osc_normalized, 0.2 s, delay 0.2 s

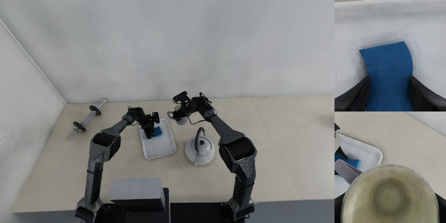R 466 -102 182, 43 29 -86, 57 -82 0, 88. L 444 74 27, 4 -31 -95, -99 -15 0, 50. Camera -83 -31 887, 62 1 -78, -2 -100 -3

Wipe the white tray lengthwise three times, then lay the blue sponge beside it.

[0.000, 0.000, 0.000, 0.000, 0.000, 0.000, 0.08, -0.156, -0.034, 0.001, 0.000, 0.000, 0.000, 0.04]
